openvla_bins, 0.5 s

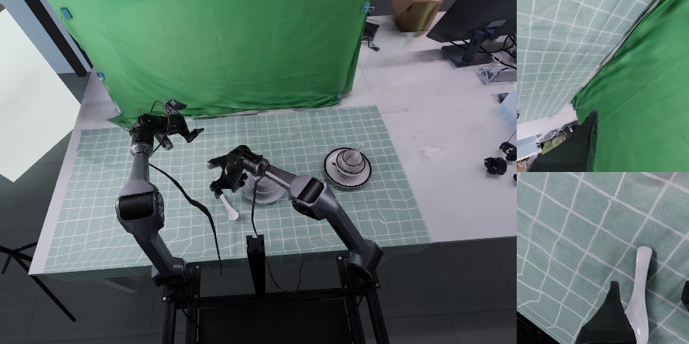R -123 73 1074, -29 56 77, 82 -28 51, 63. L -235 -186 1021, 43 -27 86, -58 -81 3, 98. Camera 1022, -2 -50 -86

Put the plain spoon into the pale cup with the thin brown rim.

126 134 138 127 129 128 148 128 128 128 128 128 128 255
